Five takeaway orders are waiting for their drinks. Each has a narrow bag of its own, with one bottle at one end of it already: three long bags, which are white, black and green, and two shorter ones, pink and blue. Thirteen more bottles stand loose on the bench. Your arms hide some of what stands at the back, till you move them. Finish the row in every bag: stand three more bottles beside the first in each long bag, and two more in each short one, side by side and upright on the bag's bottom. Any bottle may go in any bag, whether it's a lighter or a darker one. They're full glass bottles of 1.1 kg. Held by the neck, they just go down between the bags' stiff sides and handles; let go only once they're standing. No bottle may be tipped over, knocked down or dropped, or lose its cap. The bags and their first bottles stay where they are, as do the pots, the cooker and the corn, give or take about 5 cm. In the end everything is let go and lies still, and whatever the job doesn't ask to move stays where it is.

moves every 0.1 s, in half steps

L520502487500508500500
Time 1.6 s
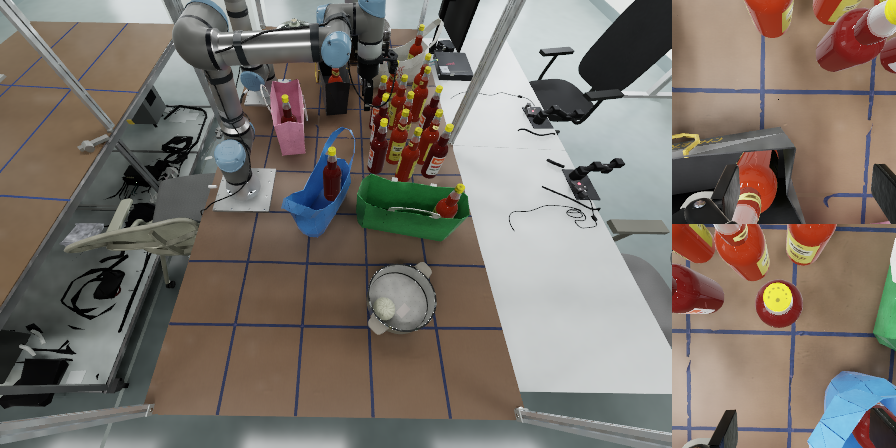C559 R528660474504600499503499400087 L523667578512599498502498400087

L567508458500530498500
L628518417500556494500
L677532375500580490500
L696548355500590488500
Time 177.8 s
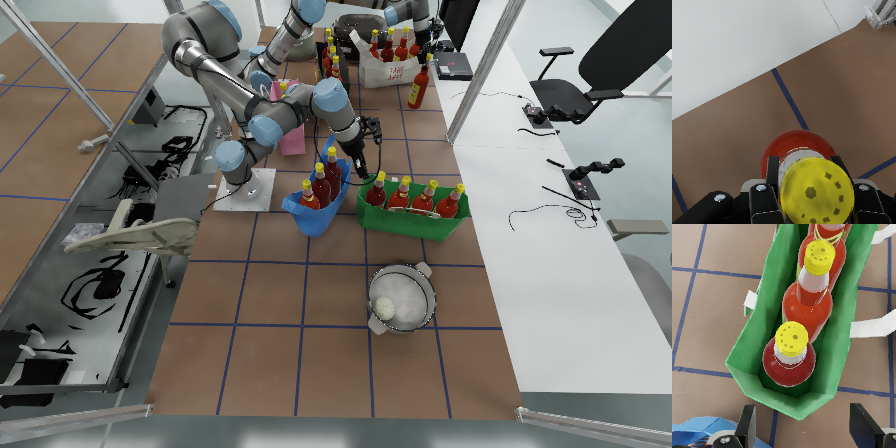C559 R526672404537593505512500401066 L616695603534592481452500412037

L478452493500514502490
L468428487500518500490
L445398475500526498490
L425374468500530496490
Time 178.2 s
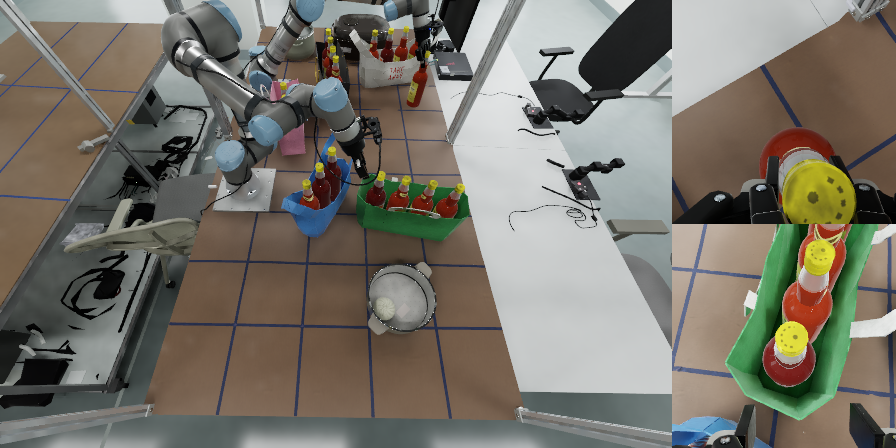C559 R526672404537593505512500401066 L612690601532593479446499416037

L405368458500534498490
L389370453500538498490
L379374447500540498490
L405402458498530498490
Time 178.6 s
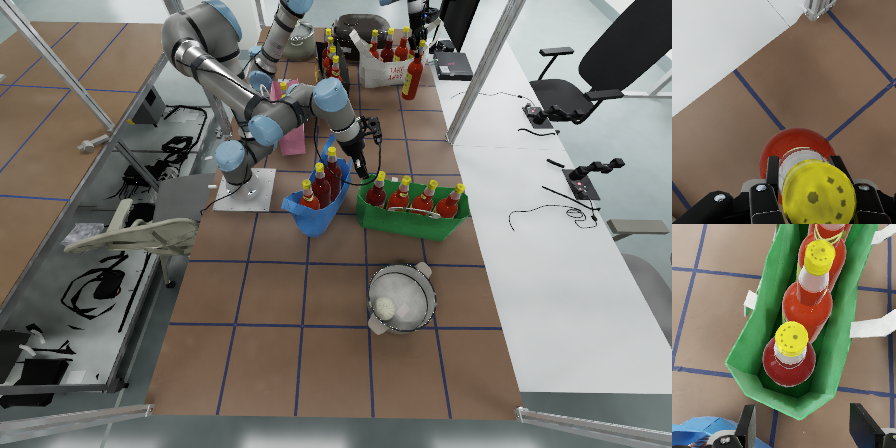C559 R526672404537593505512500401066 L600676596528593475434500425037

L401406457498530498490
L407416460498528498490
L407418460500528498490
L419428464500524498490
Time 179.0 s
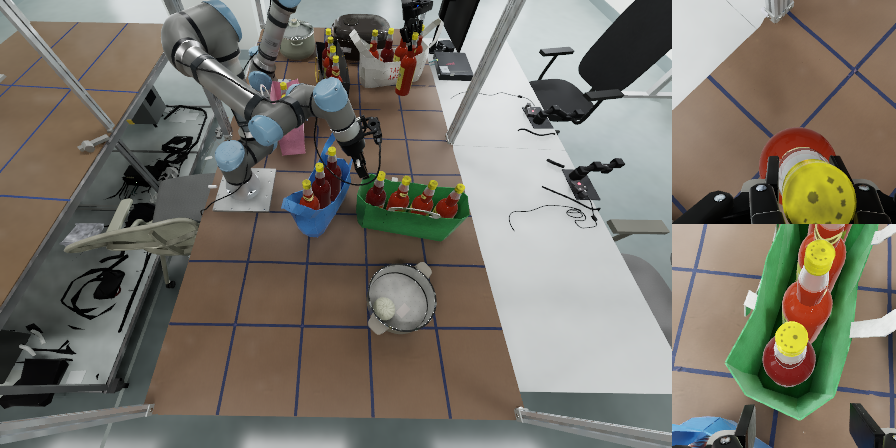C559 R526672404537593505512500401066 L588666592525592471426499433037

L431438470500520498490
L451456479500514498490
L470468487500508498490
L482478492
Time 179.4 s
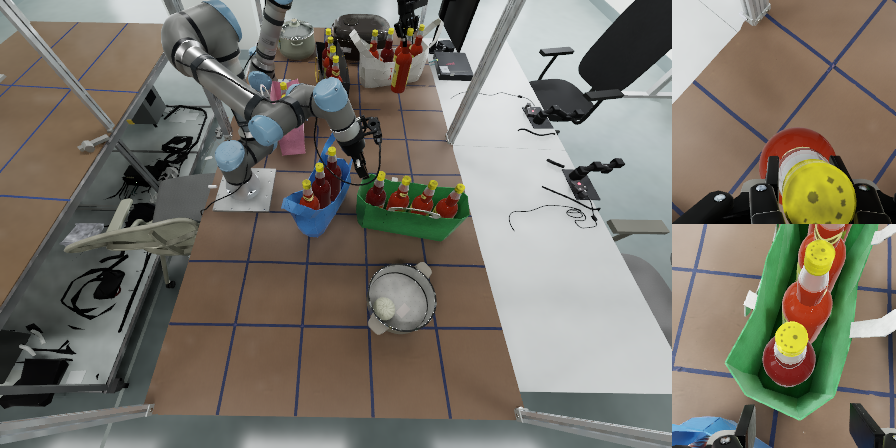C559 R526672404537593505512500401066 L582662589523592470422499438037

L490484494
L494486496
L498488496
L498488498
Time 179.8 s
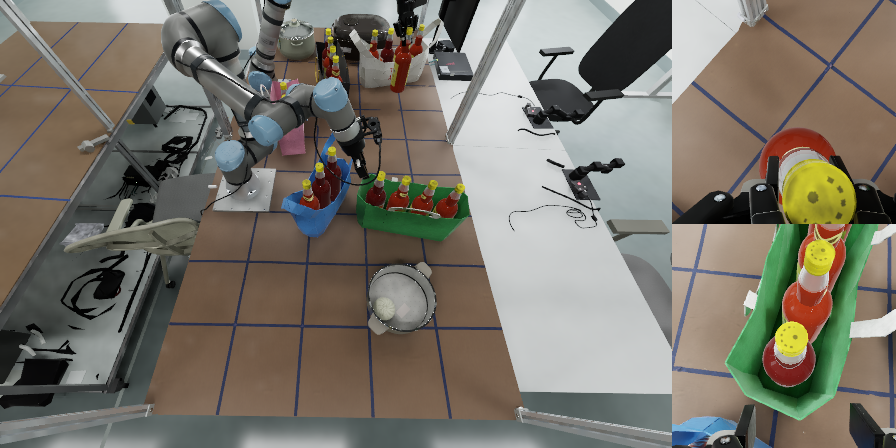C559 R526672404537593505512500401066 L581661589523592470421500438037

L500492498
L500494500
hold
hold
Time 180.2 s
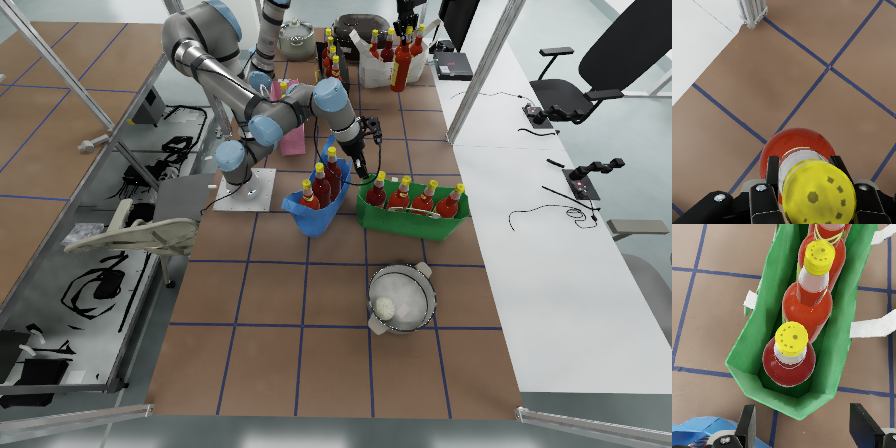C559 R526672404537593505512500401066 L581660588524592469421500438037

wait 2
L490494494500504500490
L451476475500512500490
L395448447502524502490
L322418415502540502490
L247396389504554504490
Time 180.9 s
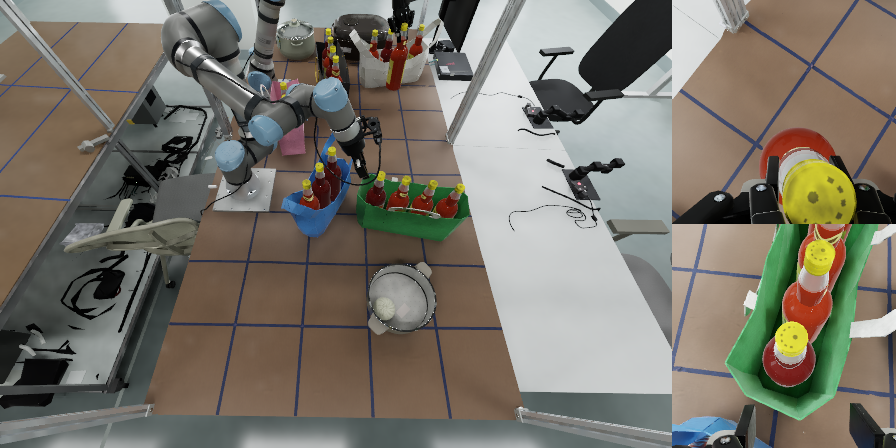C559 R526672404537593505512500401066 L570654583521592468416500445037

L282414408504546502490
L229408399504556502490
L294438427502542502490
L232434419502552502490
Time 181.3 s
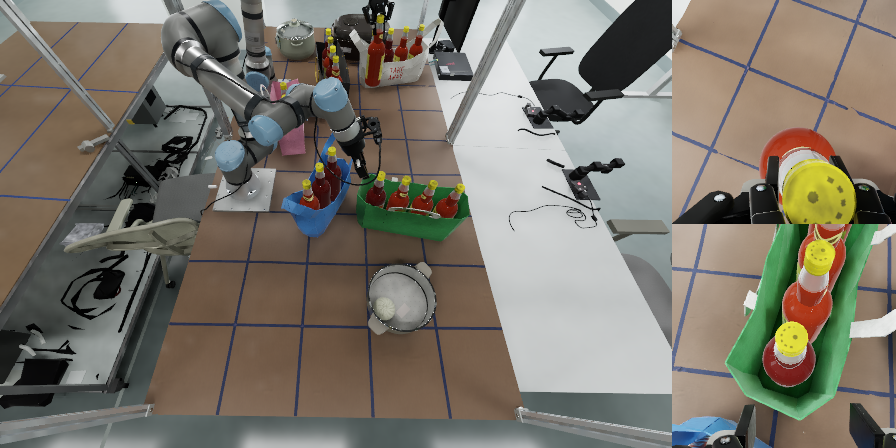C559 R526672404537593505512500401066 L542642571514593466407501464037

L292454439500540502490
L224452433500554502490
L285466452500542502490
L221468447500554502490
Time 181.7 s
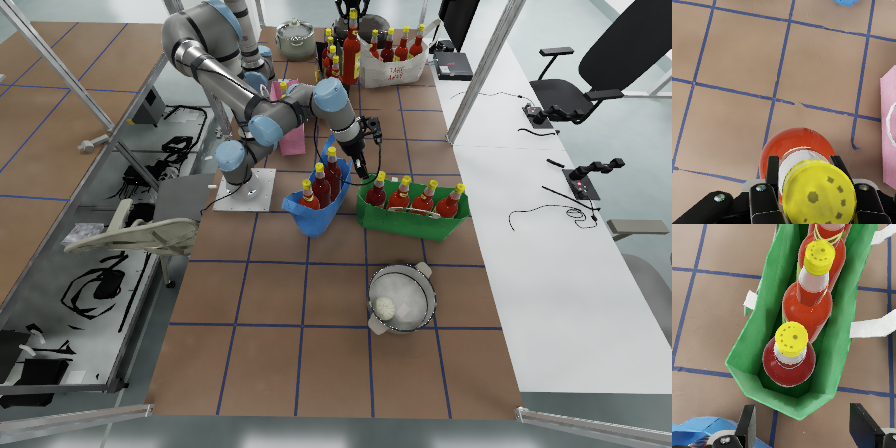C559 R526672404537593505512500401066 L513636564506593464401500483037

L283480462500542502490
L227488461498552502490
L291496473498540502490
L245504477498548502490
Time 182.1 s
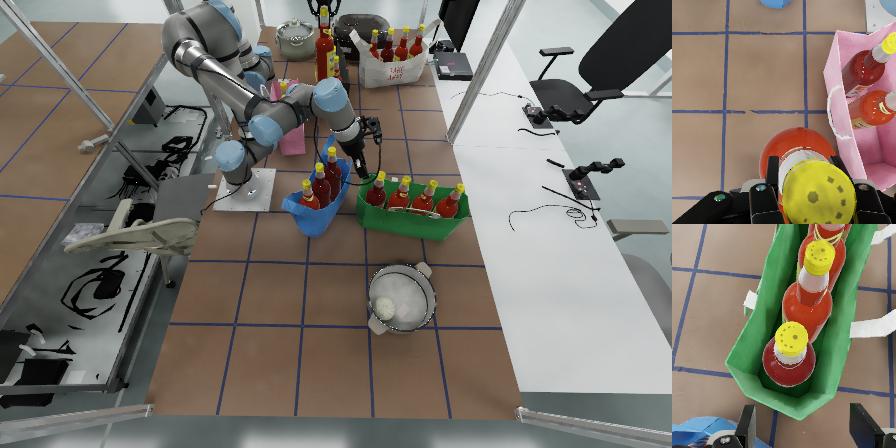C559 R526672404537593505512500401066 L484633559499593463400500503037

L223514483498554502490
L274516488498544502490
L272524494498544502490
L300528501496540502490
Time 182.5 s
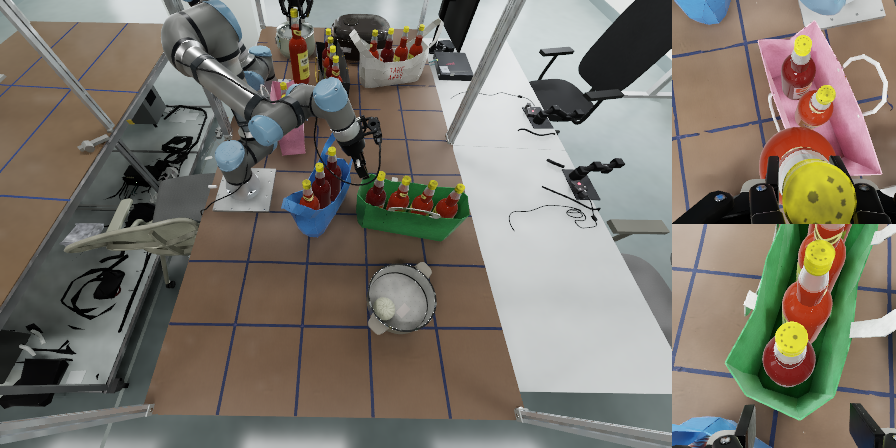C559 R526672404537593505512500401066 L455634557492593463402500522037

L336526502496532502490
L384522503498522502490
L430516502498514502490
L464510501500508502490
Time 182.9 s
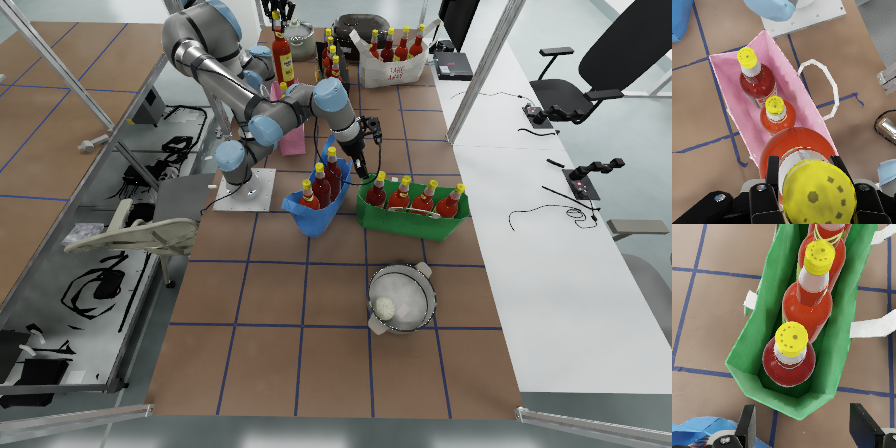C559 R526672404537593504512500401066 L439636558488592463405500532037

L482508500
L492506500
L496506500
L498506500
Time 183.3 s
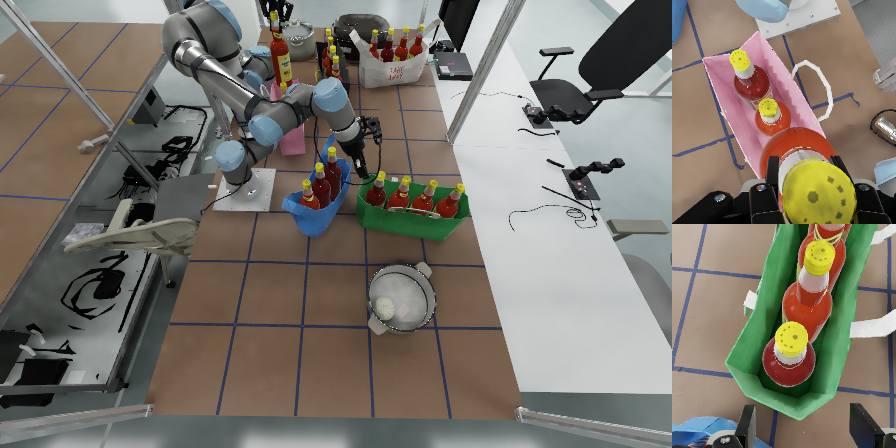C559 R526672404537593504512500401066 L437636558487592463406500534037

L500504500
hold
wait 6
L500510502
L502522502
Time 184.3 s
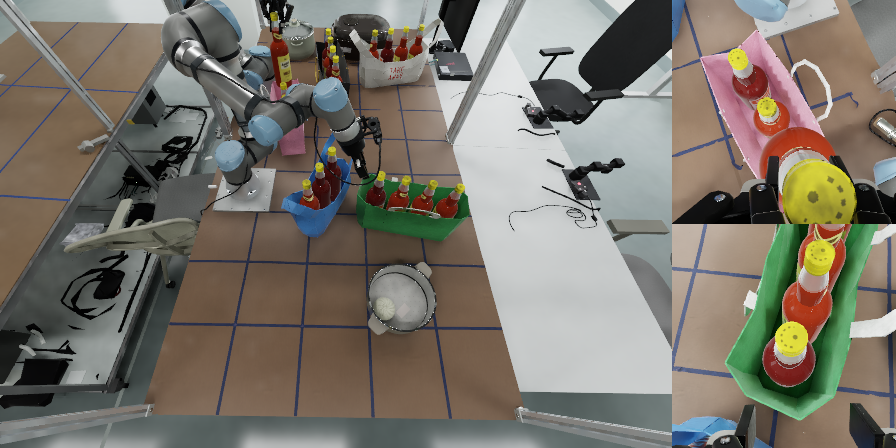C559 R526672404537593504512500401066 L437637558486592464406499534037

L502534502
L500542502
L500546502
L500548502
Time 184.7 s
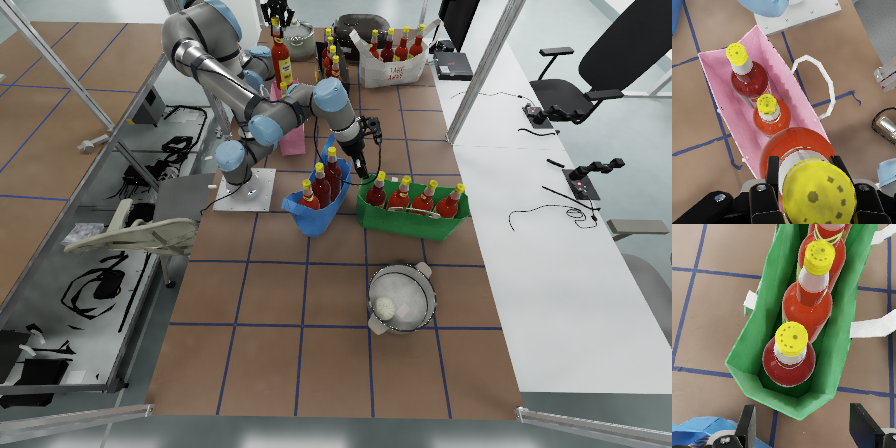C559 R526672404537593504512500401066 L437642558486592464406499534037

L500550502
L500550500
L498552500
L498552500
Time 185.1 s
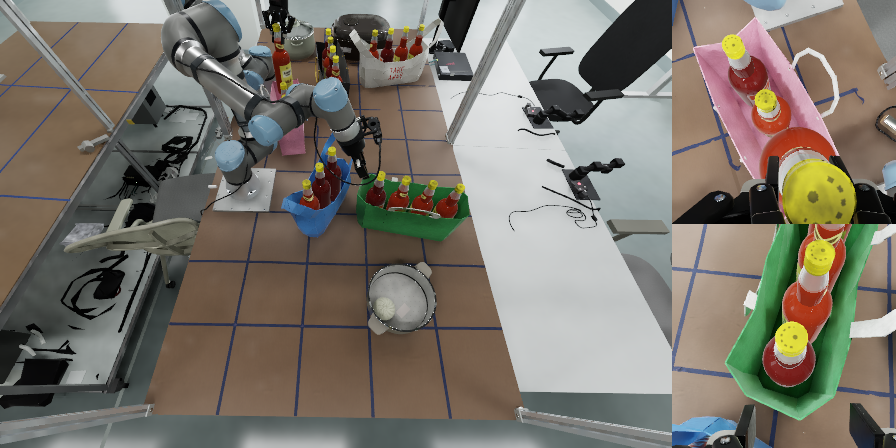C559 R526672404537593504512500401066 L437647558486592464406499534037

L498552500
L498550500
L498550500
L498550500
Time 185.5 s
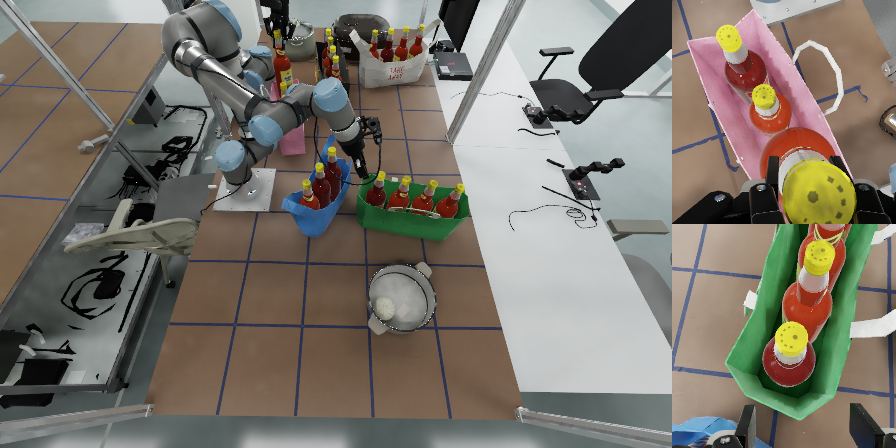C559 R526672404537593504512500401066 L437653558486592464406499534037

L500550500
L500550500
L500550500
L498552500
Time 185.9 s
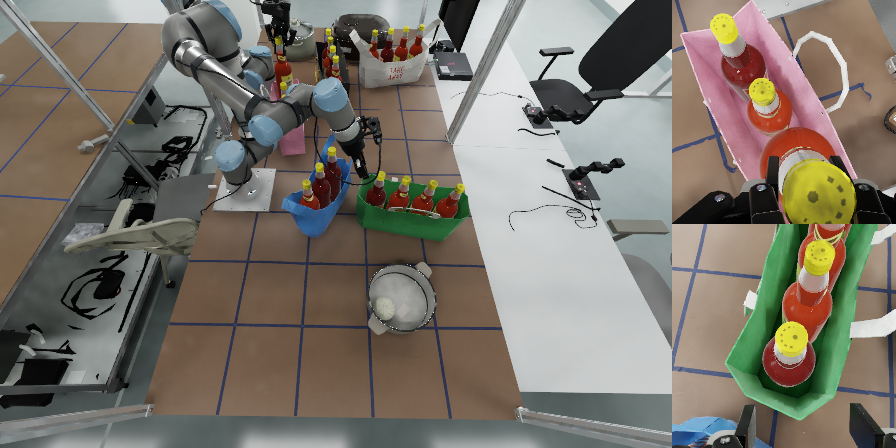C559 R526672404537593504512500401066 L437659558486592464406499534037

L498552500
L498552500
L498550500
L498550500
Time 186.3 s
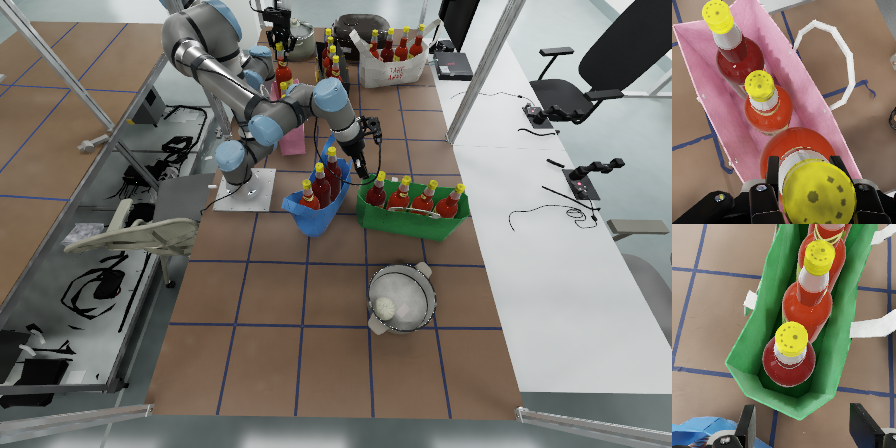C559 R526672404537593504512500401066 L437665558486592464406499534037

L498550500
L500550500
L500550500
L500552500
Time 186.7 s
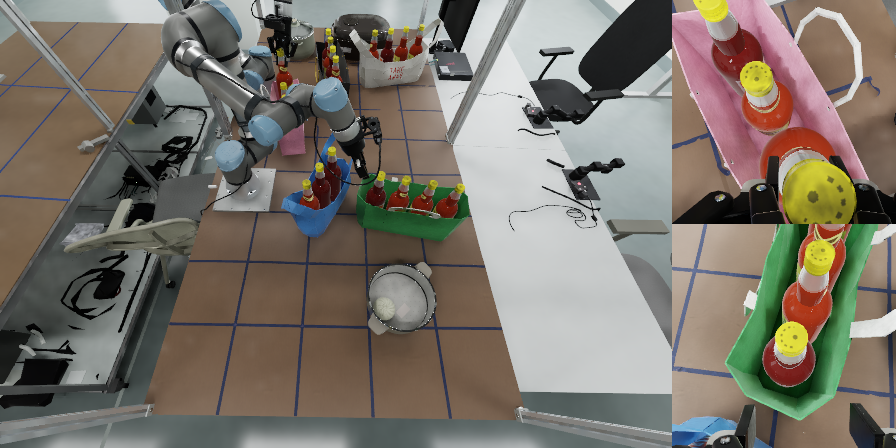C559 R526672404537593504512500401066 L437671558486592464406499534037

L498552500
L498552500
L498550500
L498550500
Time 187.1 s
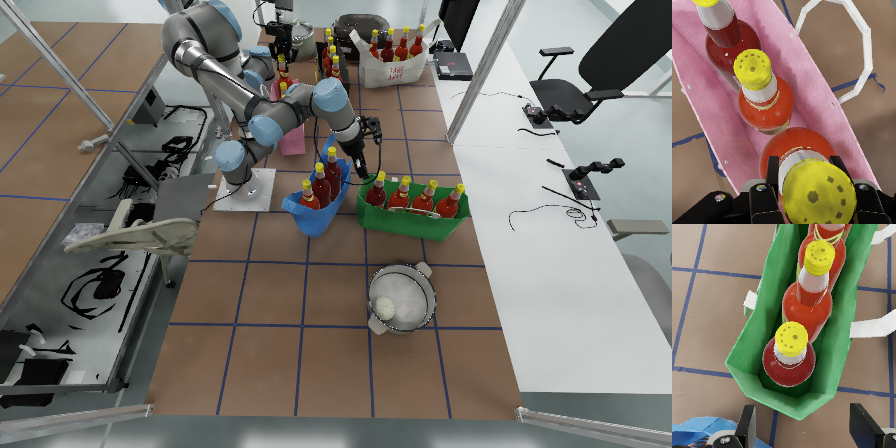C559 R526672404537593504512500401066 L437677558486592464406499534037

L498550500
L498548500
L498544500
L500542500
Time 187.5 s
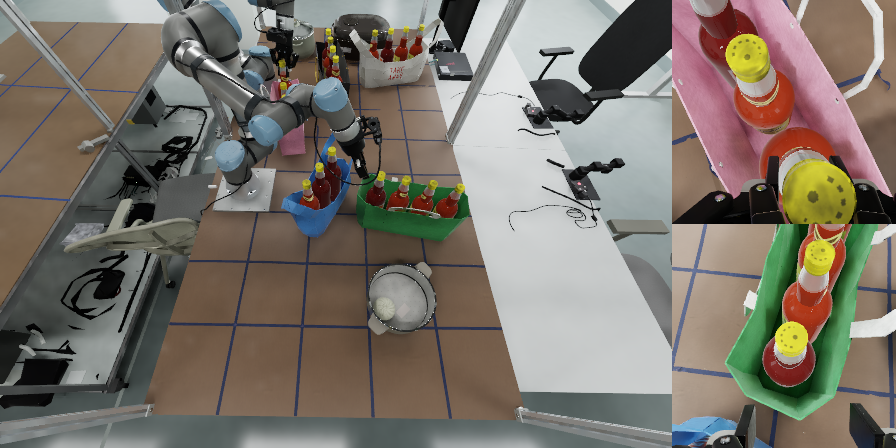C559 R526672404537593504512500401066 L437683558486592464406499534037

L500538500
L500534500
L498530502
L498528502
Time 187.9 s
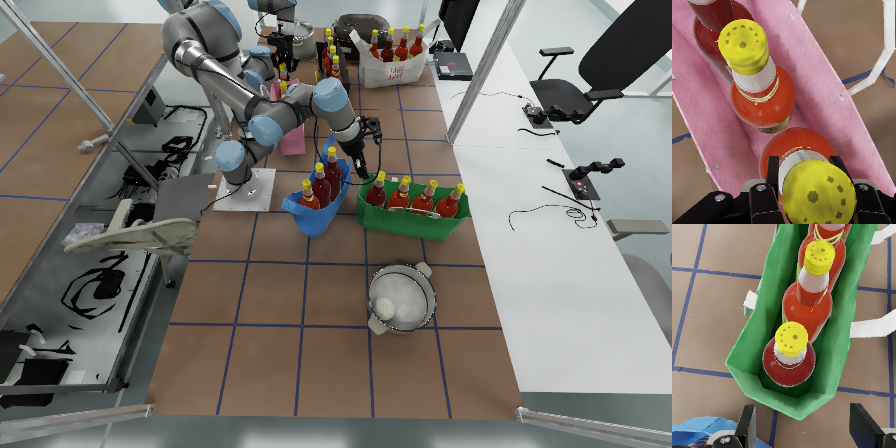C559 R526672404537593505512500401066 L437687558486592464406499534037

L498526502
L500522500
L500516500
L500516500
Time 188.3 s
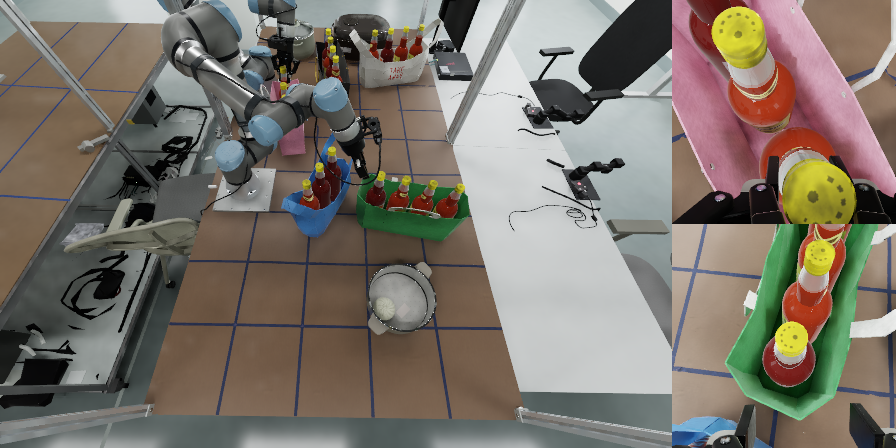C559 R526672404537593505512500401066 L437690558487592464406500534037

L500514500
L498516500
L498514500
L498514500
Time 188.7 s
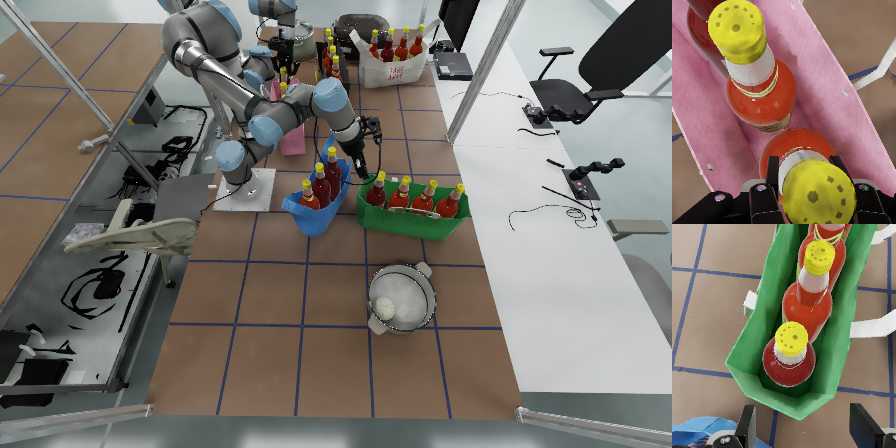C559 R526672404537593505512500401066 L437691558487592464406500534037

L498512500
L498512500
L498512500
L500508500
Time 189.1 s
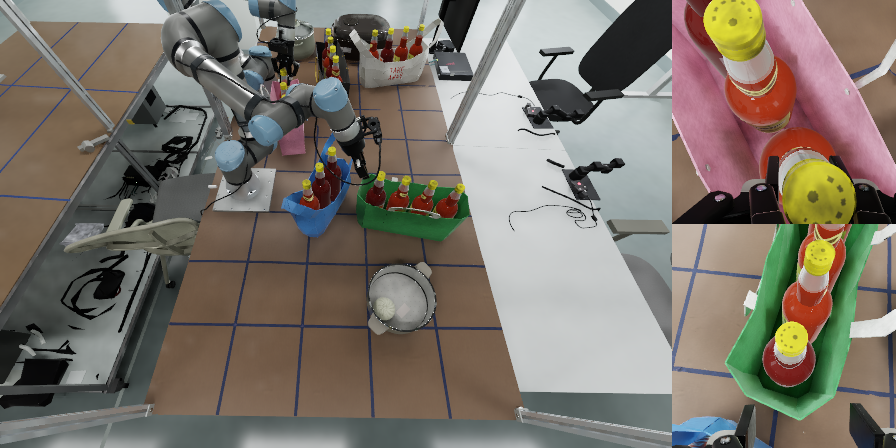C559 R526672404537593505512500401066 L437692558487592464406500534037

L500508500
L500508500
L498508500
L498508500
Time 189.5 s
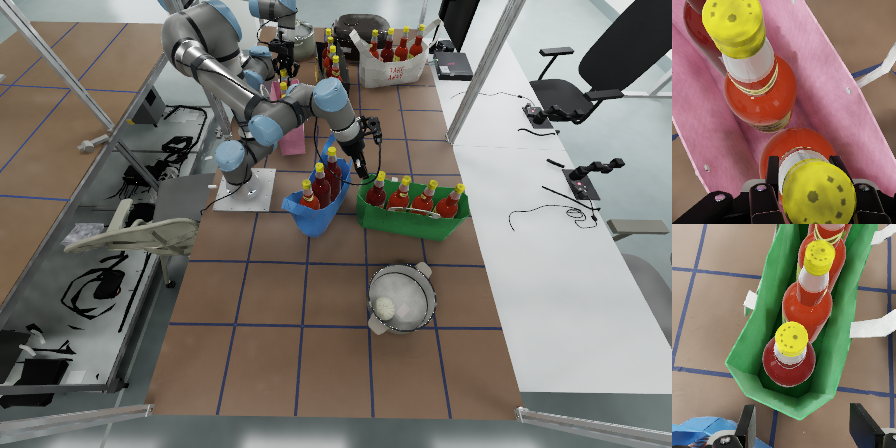C559 R526672404537593505512500401066 L437693558487592464406500534037

L498508500
L498508500
L498508500
L498508500
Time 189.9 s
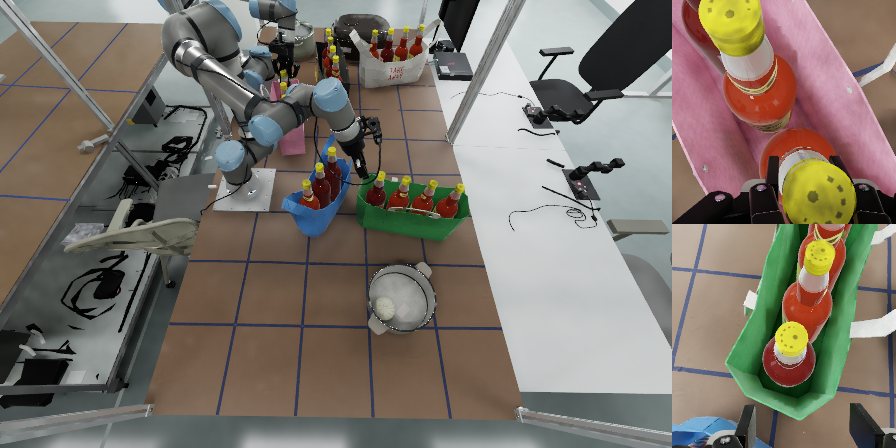C559 R526672404537593505512500401066 L437694558487592464406500534037

L500508500
L500508500
L500506500
L498506500
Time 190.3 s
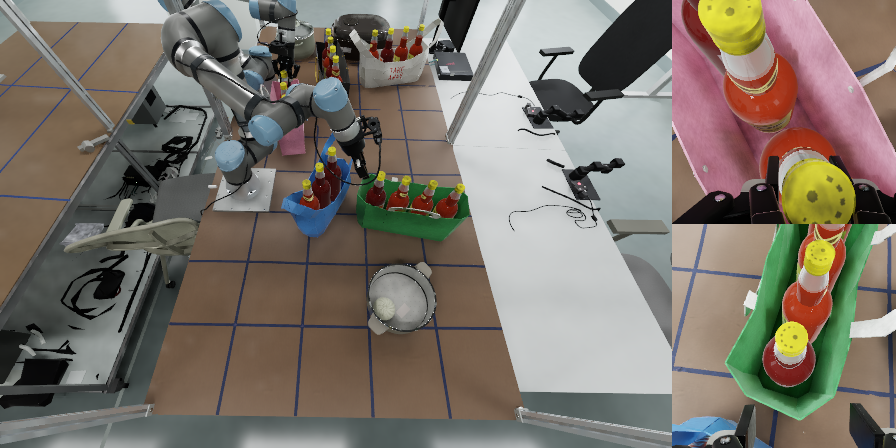C559 R526672404537593505512500401066 L438694558487592463406500534037

L498506500
L498506502
L498506502
L496506502
L496506502
L496506502
L496504502500500500529
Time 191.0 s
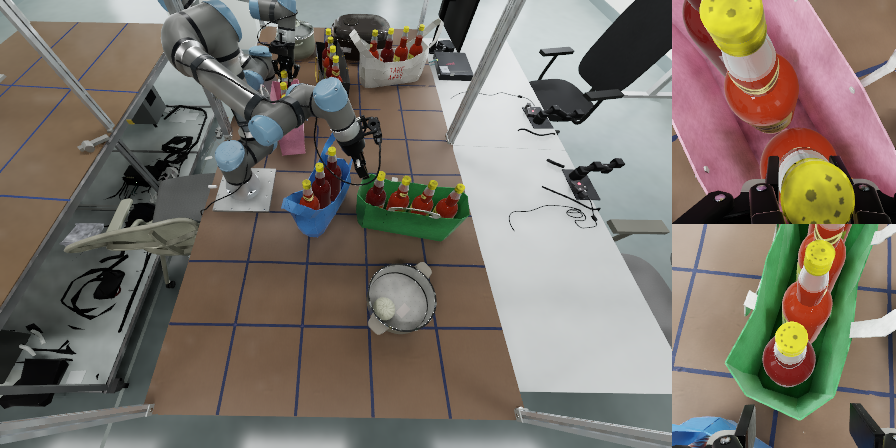C559 R526672404537593505512500401066 L438694558487592463406500534037

L496504502500500500529
L496502502500500500529
L498500502500500502529
L498486502500500502528
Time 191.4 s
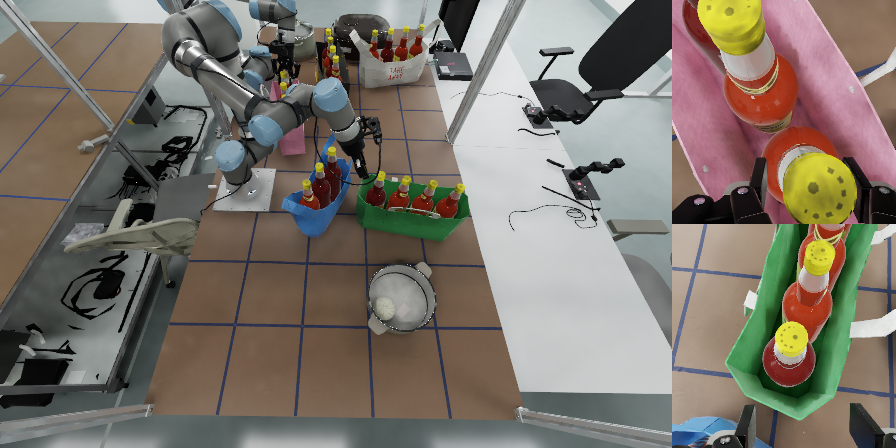C559 R526672404537593505512500401066 L437695558487592463406500534060

L498468500500500502512
L498436500
L498410498
L496376496
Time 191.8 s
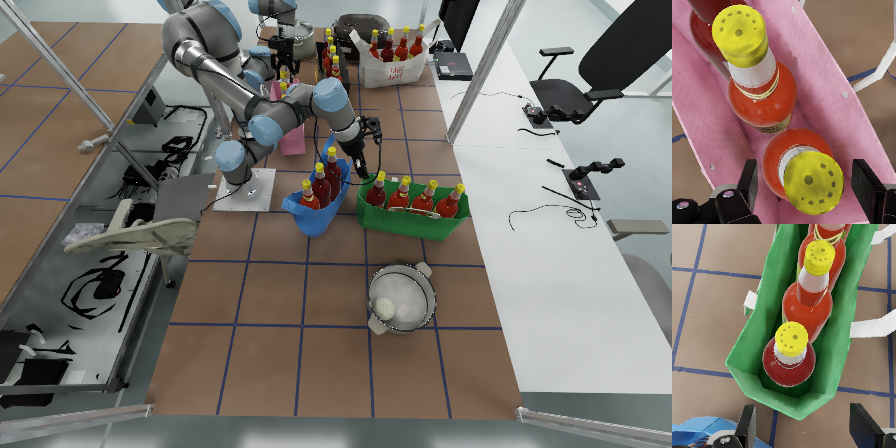C559 R526672404537593505512500401066 L438688558487592463406500534066

L496348496
L496344496
L496348496
L496374496
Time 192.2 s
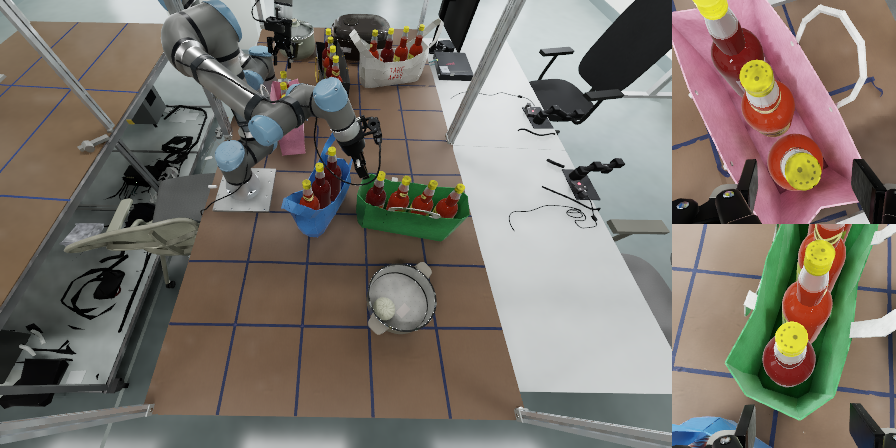C559 R526672404537593505512500401066 L437670557487592463406500533066

L496398496
L496432498
L496458498
L498478500
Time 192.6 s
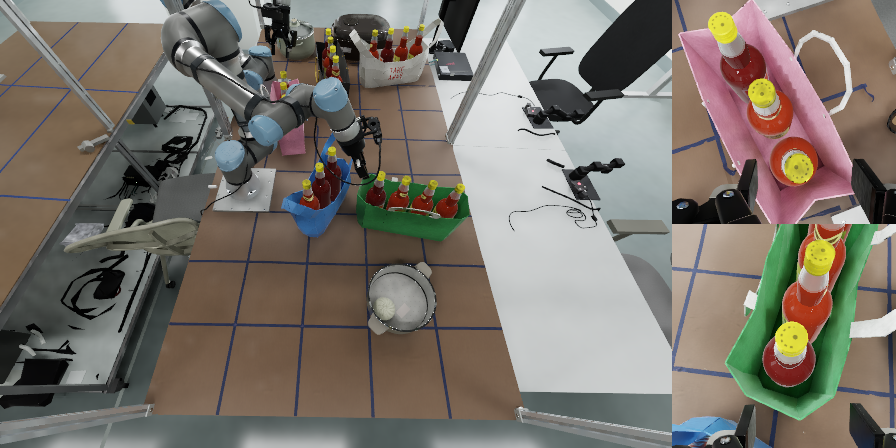C559 R526672404537593505512500401066 L437661557487592463406500533066

L498488500
L498494500
hold
hold
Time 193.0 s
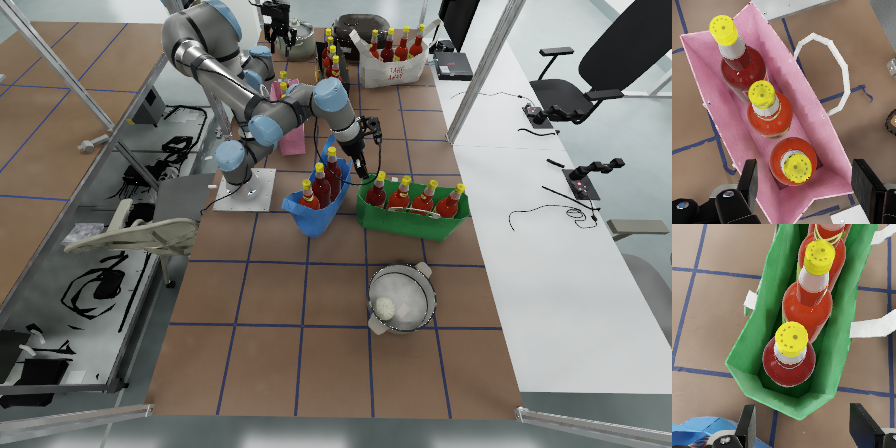C559 R526672404537593505512500401066 L437659557487592463406500533066

hold
hold
hold
hold
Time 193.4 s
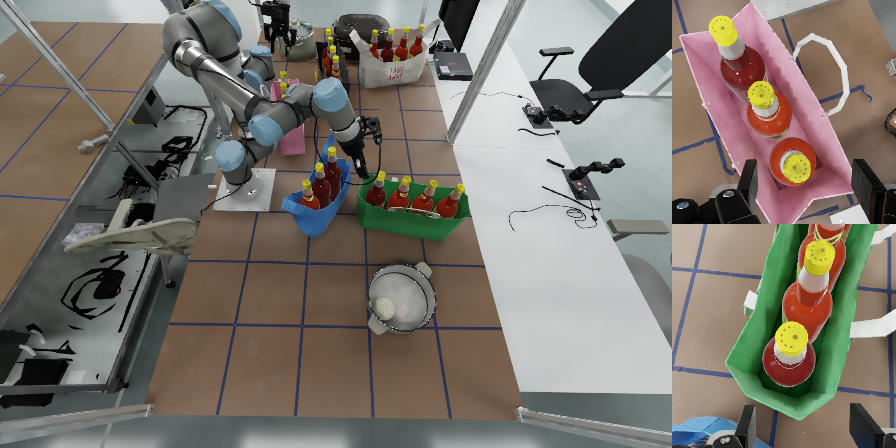C559 R526672404537593505512500401066 L437659557486592463406500534066

hold
hold
hold
hold
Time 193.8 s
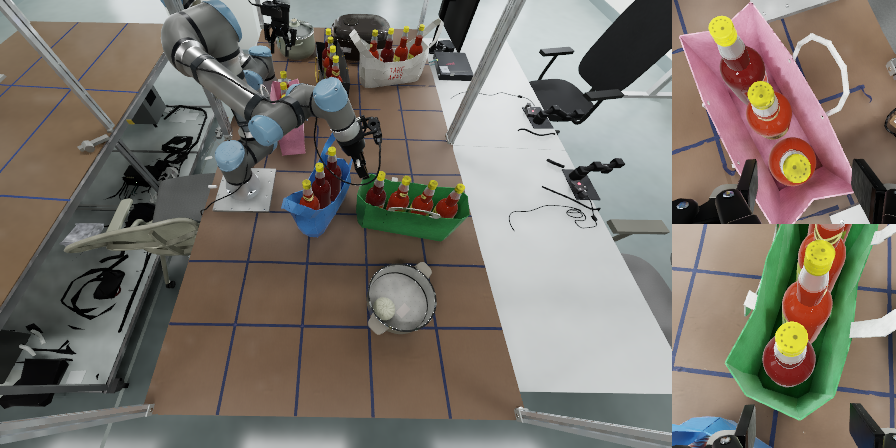C559 R526672404537593505512500401066 L437659557486592463406500534066

hold
hold
hold
hold
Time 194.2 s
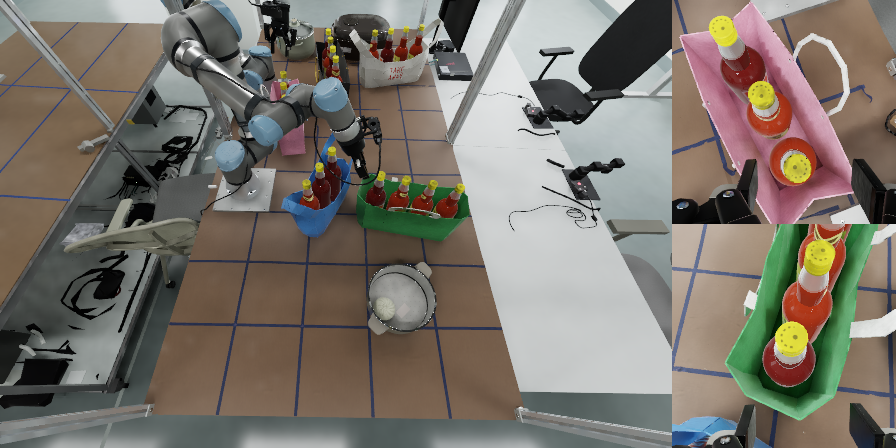C559 R526672404537593505512500401066 L437659557486592463406500534066

done
